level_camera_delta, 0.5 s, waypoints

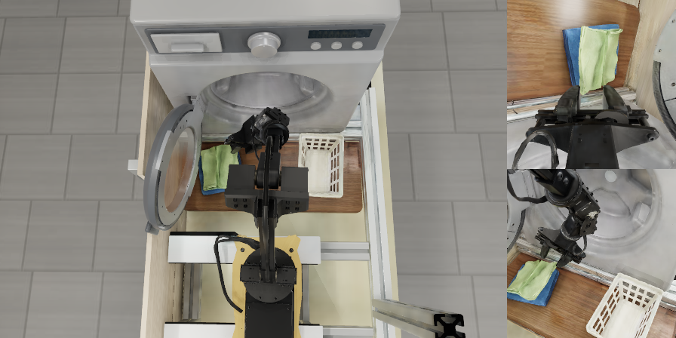R -59 869 264, -48 88 -6, -87 -48 -11, 25. Camera 965, -4 97 24, 100 4 0

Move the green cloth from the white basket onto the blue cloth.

R502486499503503501501
